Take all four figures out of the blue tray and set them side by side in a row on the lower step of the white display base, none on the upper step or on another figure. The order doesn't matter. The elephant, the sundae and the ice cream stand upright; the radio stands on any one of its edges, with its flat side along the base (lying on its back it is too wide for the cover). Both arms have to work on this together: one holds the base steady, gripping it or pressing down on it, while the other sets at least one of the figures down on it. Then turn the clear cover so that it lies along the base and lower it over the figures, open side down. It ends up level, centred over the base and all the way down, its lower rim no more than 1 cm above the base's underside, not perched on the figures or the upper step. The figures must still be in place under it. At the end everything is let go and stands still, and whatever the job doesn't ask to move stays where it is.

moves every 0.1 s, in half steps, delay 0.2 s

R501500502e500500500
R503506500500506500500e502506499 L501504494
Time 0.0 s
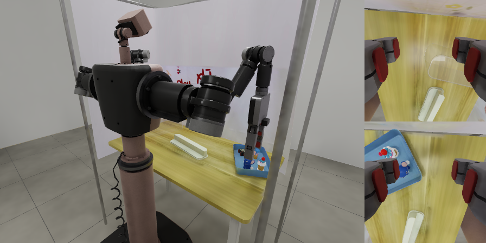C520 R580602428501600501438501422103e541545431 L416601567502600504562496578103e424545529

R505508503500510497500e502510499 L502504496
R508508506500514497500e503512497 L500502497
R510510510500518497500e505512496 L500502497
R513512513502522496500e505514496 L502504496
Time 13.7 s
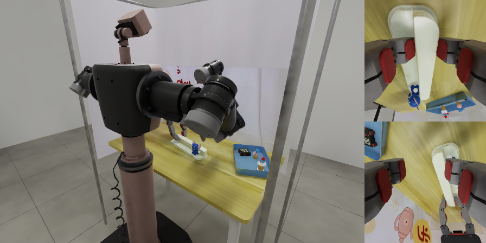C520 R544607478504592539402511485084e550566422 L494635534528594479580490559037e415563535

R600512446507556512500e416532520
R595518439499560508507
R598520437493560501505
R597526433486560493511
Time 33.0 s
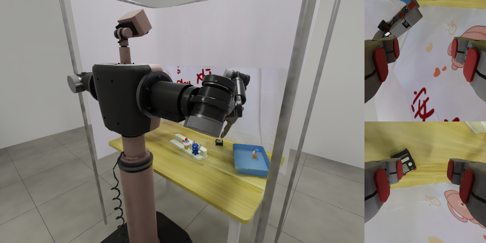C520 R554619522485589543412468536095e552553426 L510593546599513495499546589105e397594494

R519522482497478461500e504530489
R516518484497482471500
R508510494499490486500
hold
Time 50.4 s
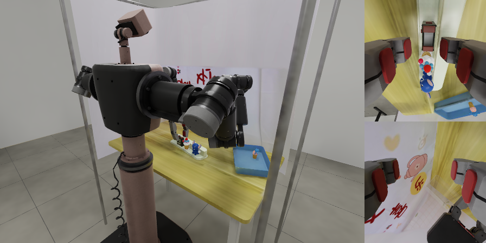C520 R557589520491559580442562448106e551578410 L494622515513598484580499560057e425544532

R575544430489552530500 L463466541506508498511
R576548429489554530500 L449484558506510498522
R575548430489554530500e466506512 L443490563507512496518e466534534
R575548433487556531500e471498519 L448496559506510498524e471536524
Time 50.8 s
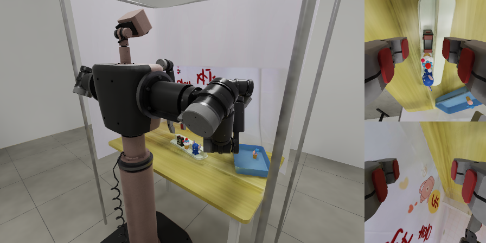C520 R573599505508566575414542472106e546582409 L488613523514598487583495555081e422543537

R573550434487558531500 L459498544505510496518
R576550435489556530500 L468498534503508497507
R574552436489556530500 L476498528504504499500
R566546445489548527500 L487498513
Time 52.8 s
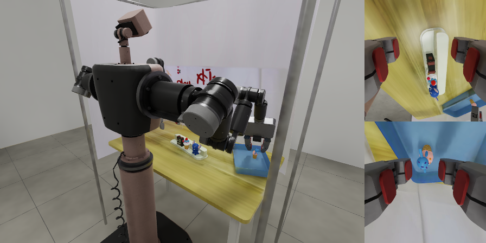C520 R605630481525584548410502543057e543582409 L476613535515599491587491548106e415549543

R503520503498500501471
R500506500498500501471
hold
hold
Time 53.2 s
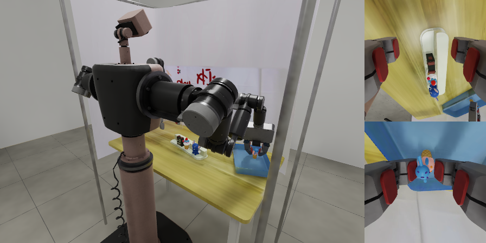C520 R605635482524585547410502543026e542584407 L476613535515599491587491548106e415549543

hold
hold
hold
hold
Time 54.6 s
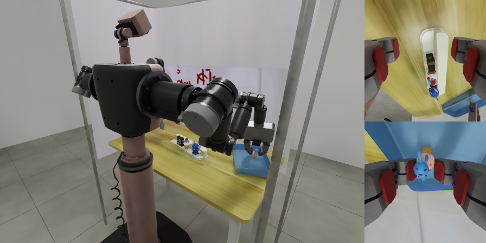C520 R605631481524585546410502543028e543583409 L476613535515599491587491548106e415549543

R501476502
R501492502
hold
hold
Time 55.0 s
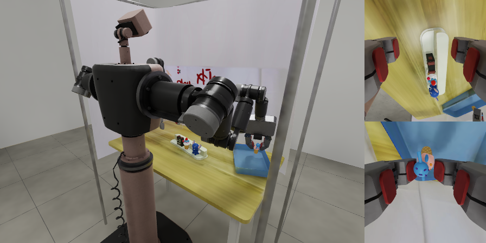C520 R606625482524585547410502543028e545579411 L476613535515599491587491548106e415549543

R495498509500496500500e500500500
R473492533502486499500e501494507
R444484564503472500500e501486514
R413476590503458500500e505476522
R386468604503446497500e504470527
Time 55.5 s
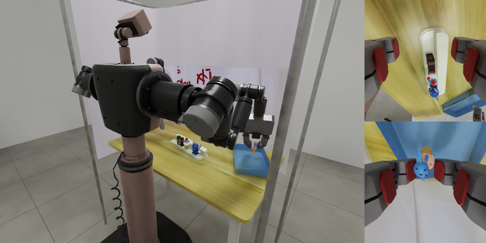C520 R599624488519585550406501533028e546578413 L476613535515599491587491548106e415549543

R359460609505438496500e504462533
R335456602505430496500e504456536
R316454588503426497500e503448539
R302454565502424496500e503442539
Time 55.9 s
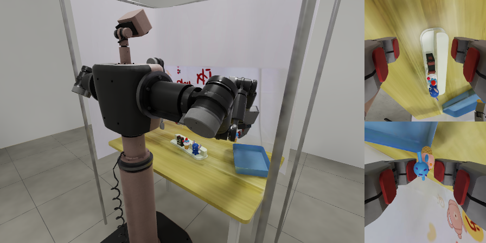C520 R570616510496583556401503487028e547570419 L476613535515599491587491548106e415549543

R298456538502422496500e499440537
R303462510502422496500e495436535
R314466485499426496500e494434534
R329472462497430497500e491430530
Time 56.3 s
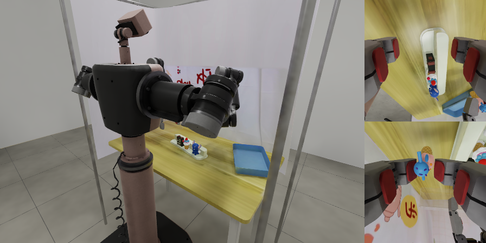C520 R528608519467583546425506435028e546557427 L476613535515599491587491548106e415549543

R347476447496436498500e488434526
R368478438494444499500e485436523
R391480434496450501500e486440517
R411482436496458501500e485446513
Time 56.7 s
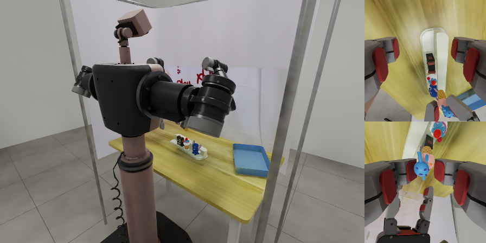C520 R495602508451584523464504407028e544544433 L476613535515599491587491548106e415549543

R429484442496466501500e483450511
R444486451496474501500e485456507
R461490462496480501500e487464506
R473492473498486501500e488474505
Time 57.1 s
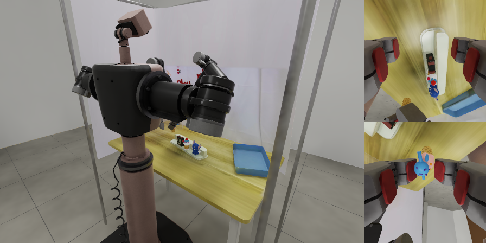C520 R478599496446584506490501401028e541534435 L476613535515599491587491548106e415549543

R483494486498494501500e494486502
R496498495e496492501
hold
hold
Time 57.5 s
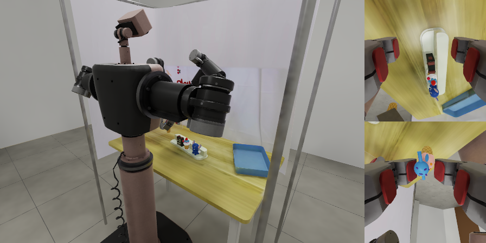C520 R475598492445584501496499400028e540530436 L476613535515599491587491548106e415549543

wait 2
R500526500
R500550500
R500572497
R499582498
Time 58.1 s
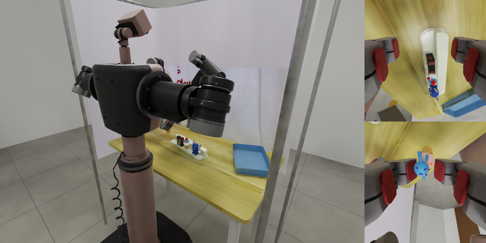C520 R474603493445584502497500400028e540533435 L476613535515599491587491548106e415549543

R500580497e509542492
R500576497e505538493
R503562497
R500548497
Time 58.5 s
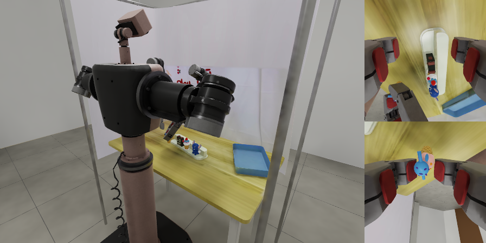C520 R474619493445583502497500400028e542542434 L476613535515599491587491548106e415549543

R499524498
R499506498
hold
hold
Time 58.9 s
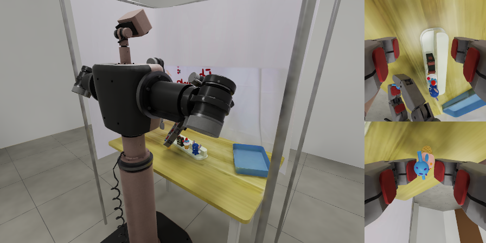C520 R474625492445583501497500400028e542547434 L476613535515599491587491548106e415549543

R500520503
R499540506
R498546501
R499546498
R500534497
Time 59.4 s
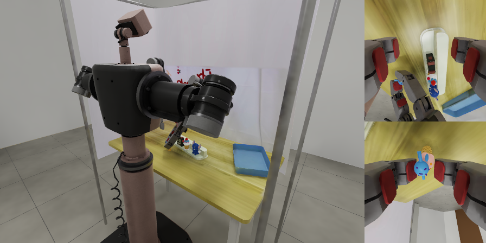C520 R475631494445583502496500400028e541548434 L476613535515599491587491548106e415549543

R502520499
R500508500
Re496512498
Re496512498
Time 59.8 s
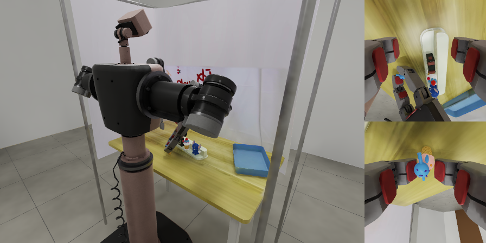C520 R475636493445583502496500400028e540551433 L476613535515599491587491548106e415549543

hold
hold
hold
hold
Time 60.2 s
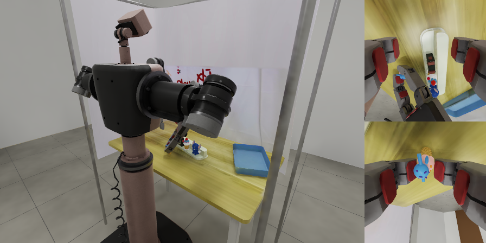C520 R475636494445583502497500400028e539552433 L476613535515599491587491548106e415549543

hold
R498498501502500499536
R498498501502500499536
R500500500500500500512
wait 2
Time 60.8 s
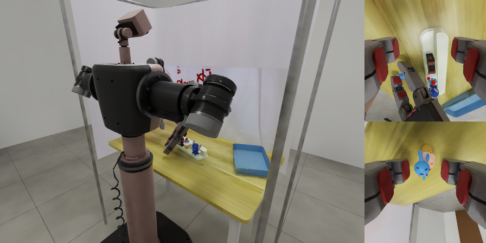C520 R474636494445584502496500400064e539552433 L476613535515599491587491548106e415549543

hold
R513474500 L495492488501520494500
R526448500 L491482474502542490500
R534434498 L488480461507558486500e496518495
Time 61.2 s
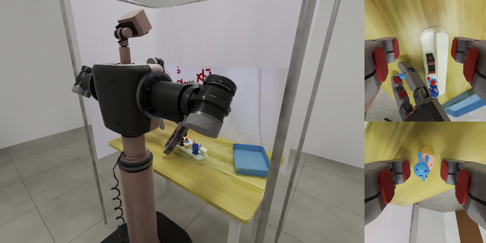C520 R475635493445584501497500400062e541551433 L476612534516598491590489542106e414550543

R535430492500502497500 L487482453510568484500e496524493
R539434460500508487511 L490488444509578482500
R543442426498514478511 L490492438510584484500
R547448409497514474515 L495500434511584485500
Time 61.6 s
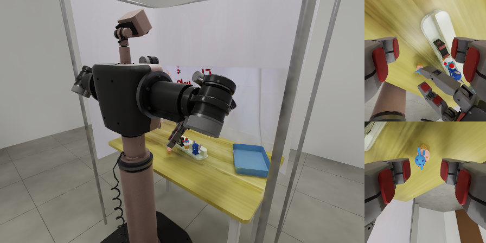C520 R482619489449586503493500400069e547547431 L473608524522597487597477492106e414553542

R547446406497514474511 L500508430511584488500
R546446408497514474514e512490495 L507518430509584492500e525506471
R544446409497514474510e495486507 L513526427508582494500e533502465
R533450424498512478515 L516530432505570496500
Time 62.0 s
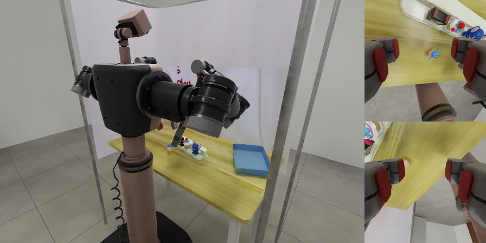C520 R493609468468595504481498402090e556545427 L473610511519596482570473433106e415554540

R531458433499510480511 L515534443504558499500
R523468450499508486500 L514530457503544500500
R519476463500504490500e491482508 L510526468500532500500
R510488481501502494500e489496506 L504514483500516500500
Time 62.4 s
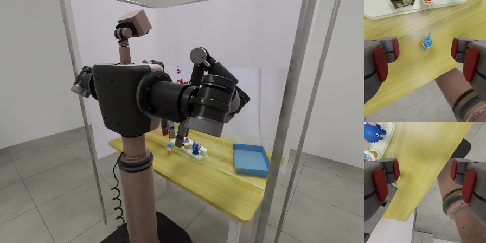C520 R500599452482598504472499404105e555540428 L477617498511597477530475408106e420553535

R497496497 L502504496
hold
hold
hold
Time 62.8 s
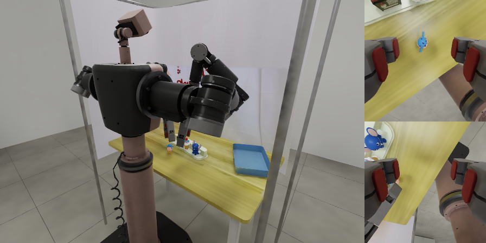C520 R500598451483599505471500404105e555538429 L477618497510597476526475407106e422553533

L494508505500502500460
L488516510500504500460
L491528505500502500495
L499538496500500500491
L501546492
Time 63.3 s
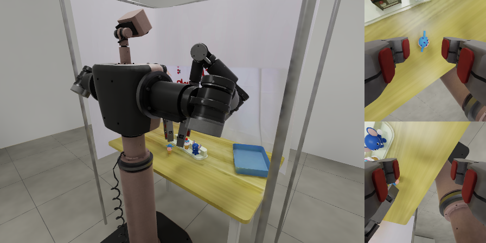C520 R500598451483599505471500404105e555538429 L476621498510597476524475406053e420555534

L501548492
L501542492e496536480
L501538492e498534476
L501520492498500501466
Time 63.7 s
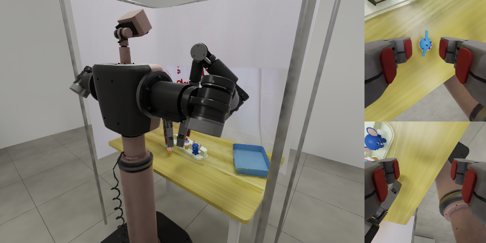C520 R500598451483599505471500404105e555538429 L476631497509597477524476406058e419561533

L499504498498500501467
hold
L500502500500500500505
Le502508490
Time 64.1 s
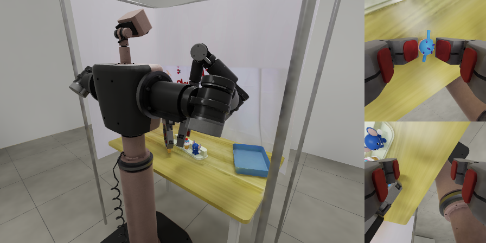C520 R500598451483599505471500404105e555538429 L476634496509597476525475406024e418564530

Le502508490
hold
hold
hold
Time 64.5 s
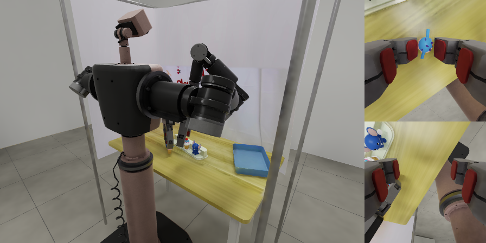C520 R500598451483599505471500404105e555538429 L477634496509597476524475406024e419564530

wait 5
L500476500
L500454500
L503450500
L503456500
L502476499
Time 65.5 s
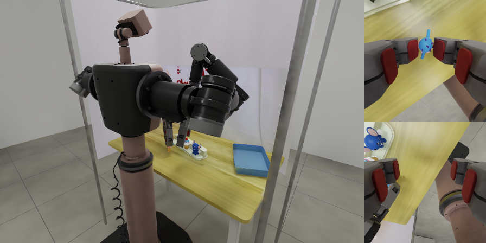C520 R500598451483599505471500404105e555538429 L476627496509597476525475406024e420562529

L502494499
hold
hold
L504494517500480500500
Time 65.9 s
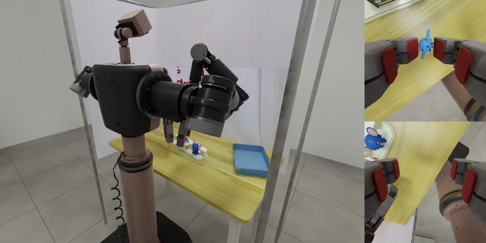C520 R500598451483599505471500404105e555538429 L477624496509597476524475406024e421559530

L508490535500458500500
L511488554500442500500
L513488562498432501500
L516490570498422501500
L516492575498416501500
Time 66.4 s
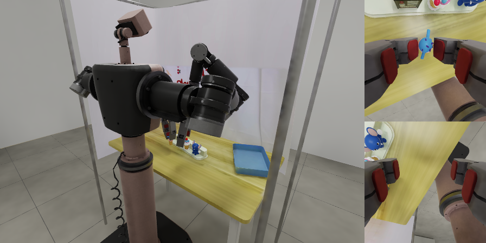C520 R500598451483599505471500404105e555538429 L479621505518597481560474424024e419562531

L514494574498416501500
L514496574500418500500
L513498562500432500500
L511502551498442501500e501496504
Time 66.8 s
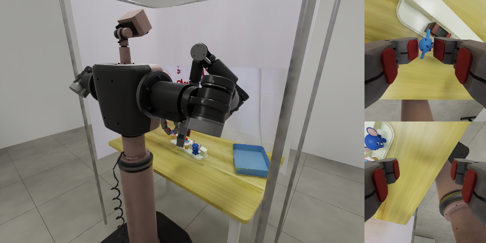C520 R500598451483599505471500404105e555538429 L482619523525597497595474482024e418564531

L509502539498456501500e499492508
L505502532501468502500
L503502516500482500500
L499500506
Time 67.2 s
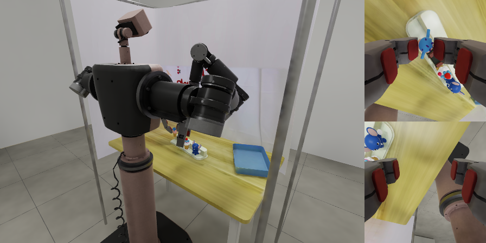C520 R500598451483599505471500404105e555538429 L484620530525597503596475510024e418564531

hold
hold
hold
L502522499
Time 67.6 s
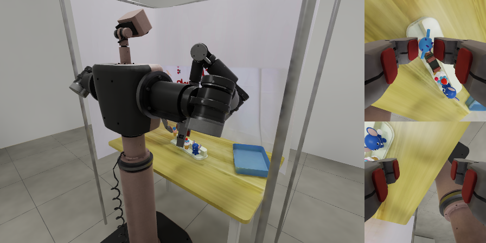C520 R500598451483599505471500404105e555538429 L484620531525597504596475512024e418565531

L503542500
L498550501
L498548501
L501534502
L501520502
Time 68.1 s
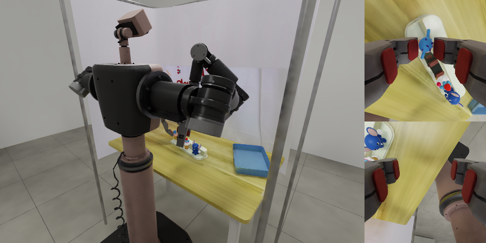C520 R500598451483599505471500404105e555538429 L485630530525597503596474512024e415569530

L501508502
hold
hold
hold
